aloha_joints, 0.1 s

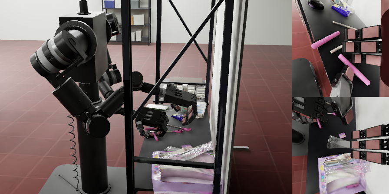R joints 127 -93 -120 -93 -23 62 39, 542 -133 234, 46 78 -42, 56 -62 -55, 42, tips -25 92 160, -31 133 161, -37 155 138, -35 175 112. L joints 71 103 149 55 92 -41 99, 399 43 5, 29 -64 -71, -90 -44 3, 8, tips -19 -101 153, -20 -120 138, -39 -120 101, -37 -139 76. Camera 518 -1775 925, -10 93 -34, 99 10 0
[1.243, 1.804, 2.609, 0.959, 1.610, -0.709, 1.732, 0.07, -0.019, -0.101, 0.153, -0.020, -0.120, 0.138, -0.039, -0.120, 0.101, -0.037, -0.139, 0.076, 2.210, -1.629, -2.095, -1.623, -0.406, 1.078, 0.683, 0.36, -0.025, 0.092, 0.160, -0.031, 0.133, 0.161, -0.037, 0.155, 0.138, -0.035, 0.175, 0.112]

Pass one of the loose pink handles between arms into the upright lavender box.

[1.261, 1.813, 2.571, 0.953, 1.658, -0.688, 1.720, 0.05, -0.019, -0.101, 0.153, -0.022, -0.121, 0.139, -0.040, -0.122, 0.102, -0.038, -0.140, 0.077, 2.210, -1.629, -2.095, -1.623, -0.406, 1.078, 0.683, 0.35, -0.025, 0.092, 0.160, -0.031, 0.134, 0.162, -0.037, 0.155, 0.138, -0.034, 0.175, 0.113]
